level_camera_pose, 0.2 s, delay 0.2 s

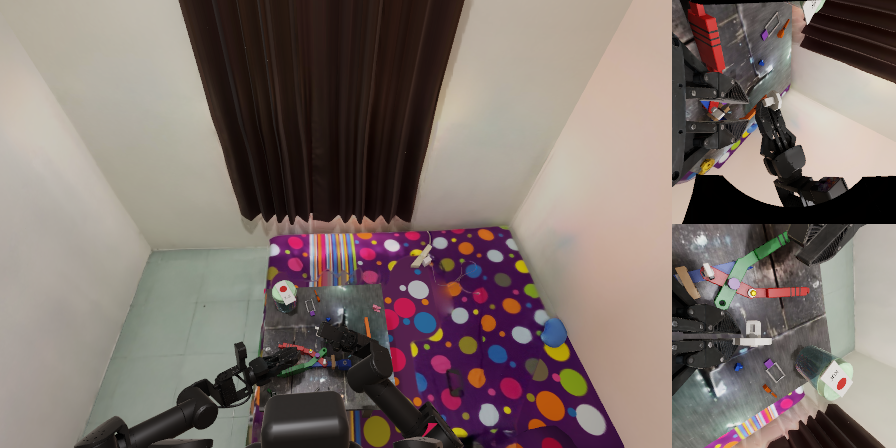R -1 1223 512, -45 78 44, 35 -30 89, 8. L -111 1189 426, 84 18 52, 53 -51 -68, 24. Camera 1335, 2 76 65, 100 -2 0
R500806378455578544535470589008 L472797356584518552553449432024

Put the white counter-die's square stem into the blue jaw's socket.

R514816382478596518509483598000 L468804354580548535553471420034
